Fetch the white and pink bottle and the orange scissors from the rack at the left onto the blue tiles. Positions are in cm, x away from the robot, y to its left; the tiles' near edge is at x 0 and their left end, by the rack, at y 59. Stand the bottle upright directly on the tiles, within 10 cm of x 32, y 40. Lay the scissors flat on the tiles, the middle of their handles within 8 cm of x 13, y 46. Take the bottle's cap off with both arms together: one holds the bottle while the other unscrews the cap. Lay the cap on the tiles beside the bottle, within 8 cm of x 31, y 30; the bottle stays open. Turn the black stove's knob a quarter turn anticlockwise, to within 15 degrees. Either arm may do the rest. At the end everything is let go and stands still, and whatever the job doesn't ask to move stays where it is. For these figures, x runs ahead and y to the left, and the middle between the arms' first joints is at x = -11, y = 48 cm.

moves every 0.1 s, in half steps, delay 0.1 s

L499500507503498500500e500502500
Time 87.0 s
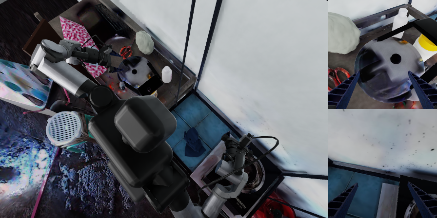C573 R607740287543558569584502446104e541713187 L431742402580557517522498403103e380650348

L496498530508494500500e497504500
L490496558516486501500e497510500
L482494586523478503500e494514500
L471492606527472504500e493520499
L461488622530468504500e493526501
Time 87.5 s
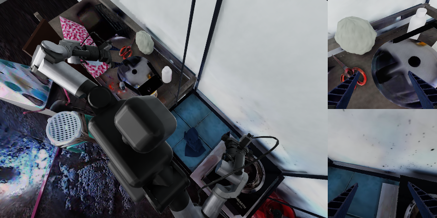C573 R607740287543558569584502446104e541713187 L427741419575555538537514408103e379652348

L447486630530462507500e494530503
L434490632527458510500e496532504
L424496625523454511500e497538508
L417506612514452511500e500540511
L415520591507454510500e504542513
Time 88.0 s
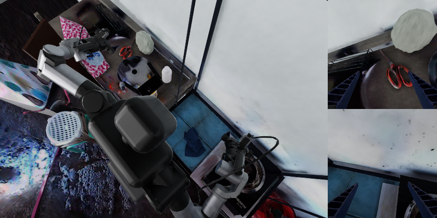C573 R607740287543558569584502446104e541713187 L409740451547549574566537434103e378661350

L422534572499456510500e507544516
L434550550489458509500e511544520
L455560531480464506500e517542523
L479572510473472501500e521540524
L503572497470480502500e524540524
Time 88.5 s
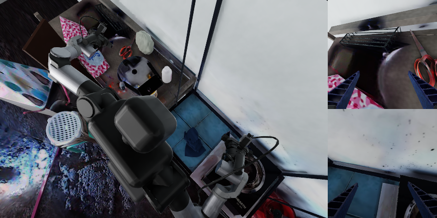C573 R607740287543558569584502446104e541713187 L394753463516560578582537455103e382671355

L530578482463484494500e526540525
L554568474463492492500e530532527
L569554470466500489500e531524525
L576544466469506489500e530520524
L578532467473508487500e527516521
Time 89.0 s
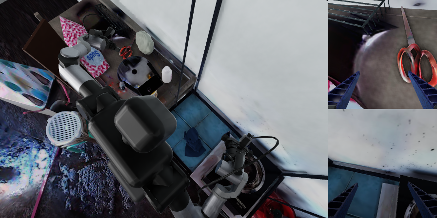C573 R607740287543558569584502446104e541713187 L407769455517581556586516451103e388678361

L576522469476508487500e524512518
L565512474482508490500e520508514
L549506481489508492500e516506510
L530504487493504496500e509504506
L510504493e504502501
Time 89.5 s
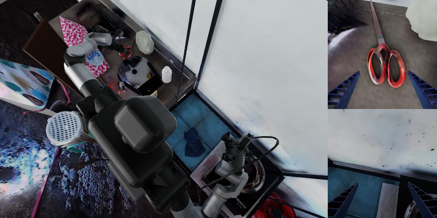C573 R607740287543558569584502446104e541713187 L421772450527586542583501445103e393680364

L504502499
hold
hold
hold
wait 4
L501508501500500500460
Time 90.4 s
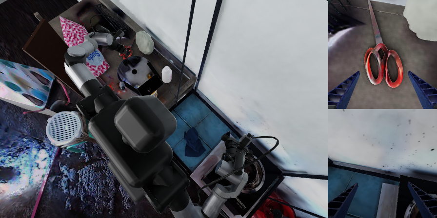C573 R607740287543558569584502446104e541713187 L422773449527587542583501444103e394681364

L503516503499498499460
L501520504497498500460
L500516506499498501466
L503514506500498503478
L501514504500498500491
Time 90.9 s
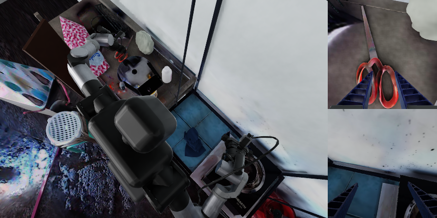C573 R607740287543558569584502446104e541713187 L422776450526588541584500445043e396685365

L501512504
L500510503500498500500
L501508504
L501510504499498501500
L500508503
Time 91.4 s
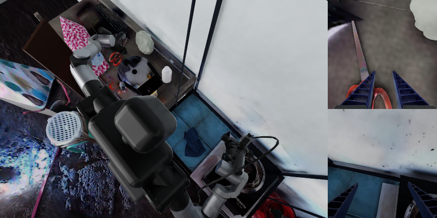C573 R607740287543558569584502446104e541713187 L423780451525588540584500446039e398687366

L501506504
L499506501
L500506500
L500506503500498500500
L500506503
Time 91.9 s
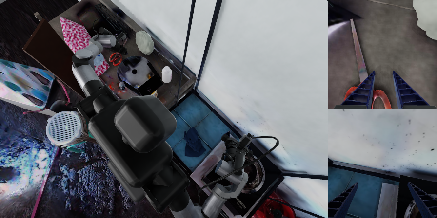C573 R607740287543558569584502446104e541713187 L423782451525588540585500447039e400689366

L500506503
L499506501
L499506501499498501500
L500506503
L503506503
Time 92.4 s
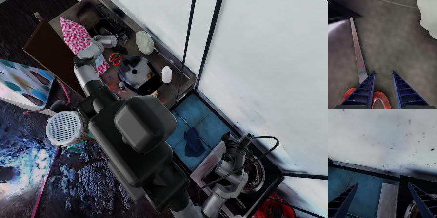C573 R607740287543558569584502446104e541713187 L423783451524588540585500448039e401690367

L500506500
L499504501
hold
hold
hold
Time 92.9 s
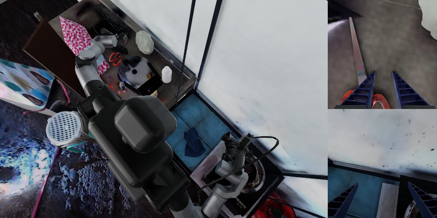C573 R607740287543558569584502446104e541713187 L423784452524588540586500448039e402691367

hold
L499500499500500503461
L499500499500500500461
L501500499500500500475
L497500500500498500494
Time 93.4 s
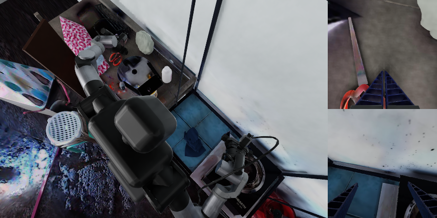C573 R607740287543558569584502446104e541713187 L424784452524588540586500449000e402691367

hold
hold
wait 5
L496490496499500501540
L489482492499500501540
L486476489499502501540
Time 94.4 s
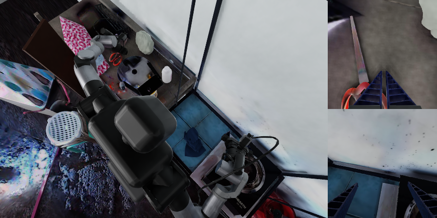C573 R607740287543558569584502446104e541713187 L422782451523589540586501449029e400689366

L487478487500500500527
L490476490500500500514
L490478487497502500505
L486484486496500501500
L480492483494500503500
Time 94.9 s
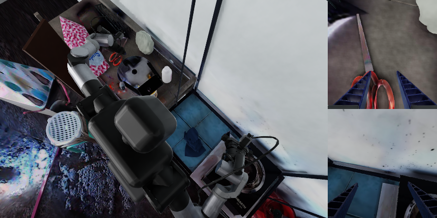C573 R607740287543558569584502446104e541713187 L418777448522590538586501449055e395683365

L480496480494500503500
L480496483494500503500
L482498485
L483496489496500501500
L484496490497500503500
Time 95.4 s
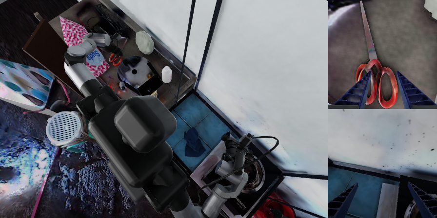C573 R607740287543558569584502446104e541713187 L412777443520592533586500449055e393680364

L489496492497500503500
L490498490
L490498490496500501500
L490498493
L493496496497500500500
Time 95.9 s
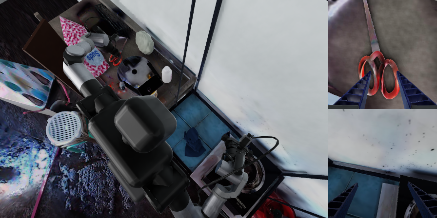C573 R607740287543558569584502446104e541713187 L409777440518593531586500449055e392678364

L491498494
L493498496499498501500
L494498497
L496498499
L494498497499500501500
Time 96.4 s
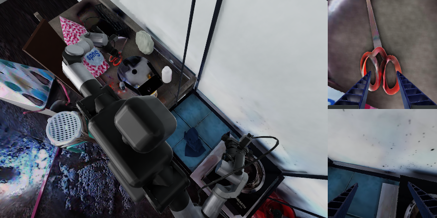C573 R607740287543558569584502446104e541713187 L407777438517594529586501449055e391677363

L497496497
L497498497
L497500497499500499500
L499498499
L499498499497500500500
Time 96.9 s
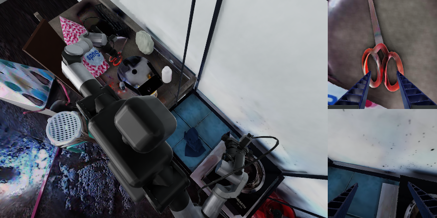C573 R607740287543558569584502446104e541713187 L406776438516595528586501449055e391677363

L497498497
L499498499
L497500497
L499498499
L499498499499500501500
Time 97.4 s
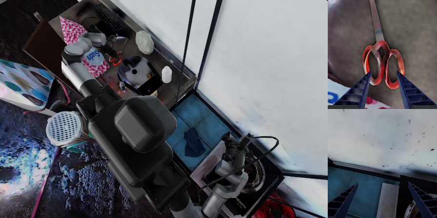C573 R607740287543558569584502446104e541713187 L404776436516595527586500449055e391677363

hold
L503498503
hold
hold
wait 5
L500506500500500500483
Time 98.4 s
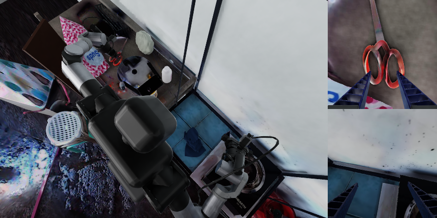C573 R607740287543558569584502446104e541713187 L404776436515595526586500449055e391677363

L501512501500500500483
L503516500500500500489
L501512501
L501512501
L500512500
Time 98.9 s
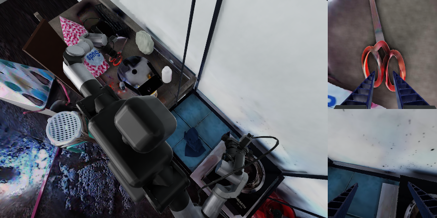C573 R607740287543558569584502446104e541713187 L405779437515595527586501450039e392679363

L501510499
L501508501
L501508501
L500508500
L500508500
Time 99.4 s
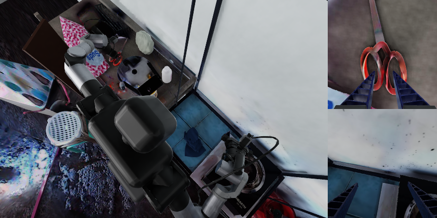C573 R607740287543558569584502446104e541713187 L405781437515595527586501450039e393681364

L501508499
L501508499
L500508500
L500508500
L500508500
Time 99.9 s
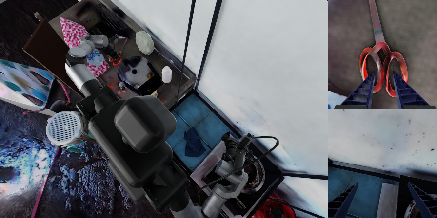C573 R607740287543558569584502446104e541713187 L405782438515595527586501450039e393683364

L501508499
L501508499
L501506501
L501504501
hold
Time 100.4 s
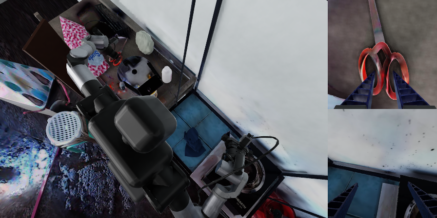C573 R607740287543558569584502446104e541713187 L405784438515595527586501450039e394684364

hold
hold
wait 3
L500500500500500500461
L500500500500500500461
L500500500500500500475
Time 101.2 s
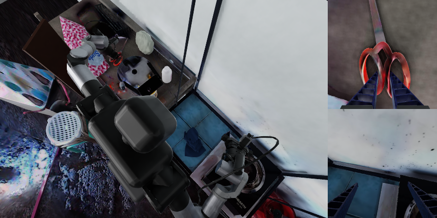C573 R607740287543558569584502446104e541713187 L405784438515595526586501449026e394684364

L500500500500500500475
L500500500500500500475
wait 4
L507490501e500492503
L525464506499502501490e504466510
L541428507496502507490e509432520
L544404498493498513490e514406520
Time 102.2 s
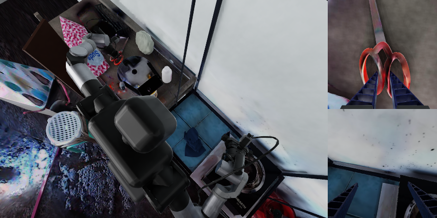C573 R607740287543558569584502446104e541713187 L408779438514596525586501450026e395679365

L527396479490492516490e513388510
L496396456489484520490e510380496
L466402441490476524490e506382483
L449416432492472523490e503398472
L449438438494474517490e498422470
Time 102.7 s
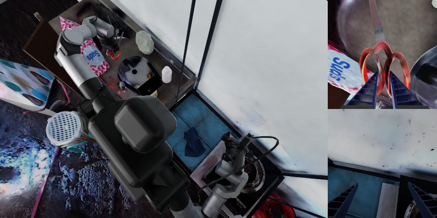C573 R607740287543558569584502446104e541713187 L406751428492598517593514466026e397652365

L466462458496484510490e499452479
L487486479497494503490e500480492
L497496494
hold
hold
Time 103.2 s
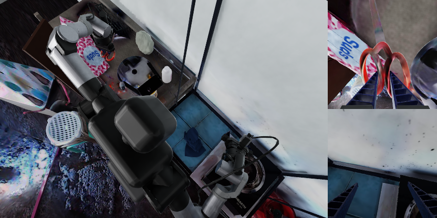C573 R607740287543558569584502446104e541713187 L402747422487598514595517473026e397643362

hold
L503498500e500500500
L514498494499496499490e500500500
L531498486497492494490e500500500
L549498479496492490490e499500499
L562496472494488489490e499500499
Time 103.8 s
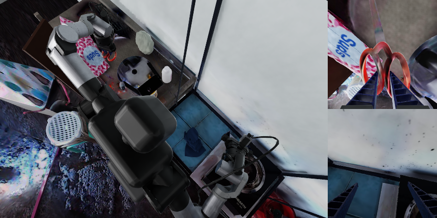C573 R607740287543558569584502446104e541713187 L407746420489599512596513477026e397643362

L572492464493486487490e499502499
L582490457490486487490e497502500
L589486450490484487490e497502500
L593478446490482487490e497502500
L592472439489484489490e496502499
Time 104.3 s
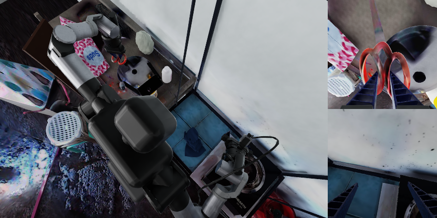C573 R607740287543558569584502446104e541713187 L427743409499600504600502493026e396643361

L590468432487484490490e497502500
L587464426486484492490e497502500
L578458425489484494490e497502500
L570456423490486499490e497502500
L559452423492488500490e500502500
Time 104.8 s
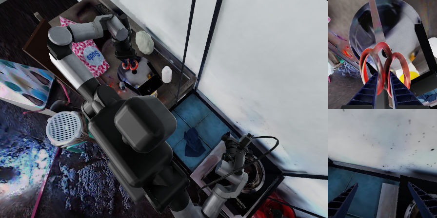C573 R607740287543558569584502446104e541713187 L448733390504600493599497510025e396643361

L551452423493488501490e500502500
L538454428496488504490e500502500
L528456432499488507490e501502501
L518458436503488508490e501502501
L510460442506490508490e500502500
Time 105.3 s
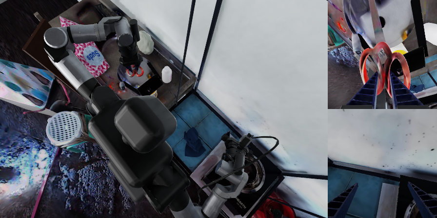C573 R607740287543558569584502446104e541713187 L456721373500600491597502524025e395643361

L503464449507490510490e501502501
L496468456510490510490e503502503
L491472463511492508490e501502501
L489476472513492507490e501502501
L487480479513492507490e501500501
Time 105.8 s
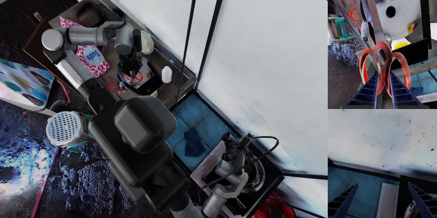C573 R607740287543558569584502446104e541713187 L455713362492600499593507535025e395643361

L487482482513492507490e503500503
L490486487511494506490e503500503
L491488492510496504490e501500501
L491492494508496503490e500500500
L494496497e499500499
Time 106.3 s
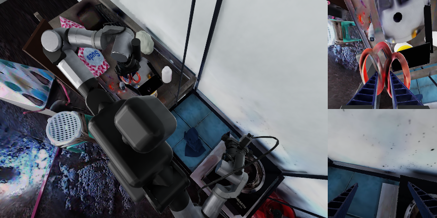C573 R607740287543558569584502446104e541713187 L452710359488599508590508542025e396643361

Le499500499
hold
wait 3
L507500499e506500503
L527502493497506497490e518498513
L552506484494516494490e538496524
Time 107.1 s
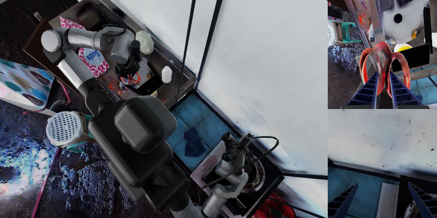C573 R607740287543558569584502446104e541713187 L454710358488599508591507541025e399643363

L576510471491522492490e557494531
L595512459490526490490e576492537
L607516443489530489490e593490536
L613518426486534489490e608490531
L611520411486536492490e622488522
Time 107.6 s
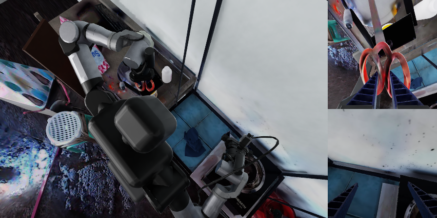C573 R607740287543558569584502446104e541713187 L478714346499600500599501516025e419641369

L606522396484536493490e632488509
L594526382486536494490e634488495
L582530375487536496490e634490481
L565534373487534499490e631492467
L551538375489532500490e621494457
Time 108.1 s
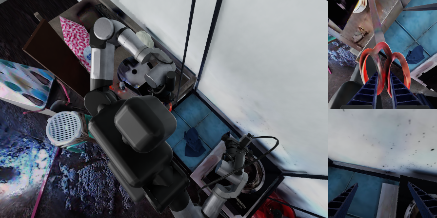C573 R607740287543558569584502446104e541713187 L500720319501599488599497487025e449639369

L534540381490530501490e610498449
L521538391493526501490e595500445
L511536407494522503490e579500446
L504532425496516501490e562502452
L500524446497512503490e542502463
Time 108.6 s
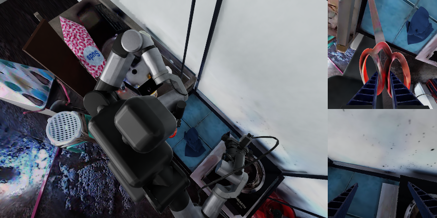C573 R607740287543558569584502446104e541713187 L506730289496598480593496463025e474639357

L500514469499508501490e527502476
L503506489e510500490
L503502497
hold
hold
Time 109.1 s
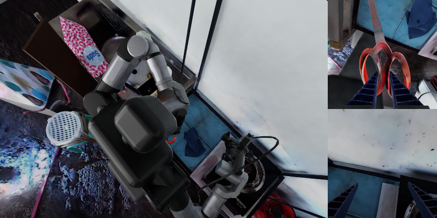C573 R607740287543558569584502446104e541713187 L506732285495598480591497460025e479640353

hold
L501504501e503502500
L503514508503502500490e506512503
L504526516504506499490e510524507
L504538521506510500490e513538510
L506548528507512499490e516550513
L509558531508514497490e514560514
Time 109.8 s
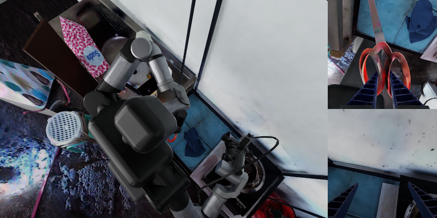C573 R607740287543558569584502446104e541713187 L507738289495599484589497454025e481645354

L507566533510516496490e514570514
L510572532510516496490e513580513
L510576532510516496490e509588511
L510580530511516494490e504594507
L509582525513516493490e500600503
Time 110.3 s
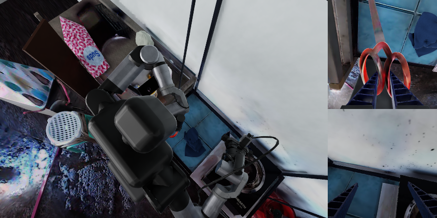C573 R607740287543558569584502446104e541713187 L512759300500600497580498440025e483666357

L507582521513514493490e494602500
L507580518511510491490e487600496
L507576513511508491490e480598492
L503570508511506491490e477596486
L500564506510504490490e472592483
